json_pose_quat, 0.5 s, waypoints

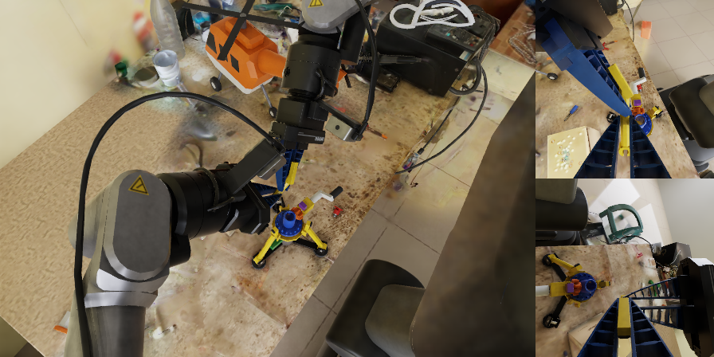R 286 -22 225, -26 72 -64, 25 69 68, 10. L 291 2 215, -26 -72 -65, -94 35 0, 10. Camera 156 215 733, 27 -40 -88, -82 -57 0
{"right": {"position": [0.286, -0.022, 0.225], "rotation": [0.172, -0.062, -0.903, -0.389], "gripper": 0.010}, "left": {"position": [0.291, 0.002, 0.215], "rotation": [0.345, 0.517, -0.745, 0.242], "gripper": 0.010}}

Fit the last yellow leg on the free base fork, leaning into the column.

{"right": {"position": [0.285, -0.022, 0.225], "gripper": 0.000}, "left": {"position": [0.291, 0.001, 0.215], "rotation": [0.346, 0.520, -0.743, 0.241], "gripper": 0.021}}
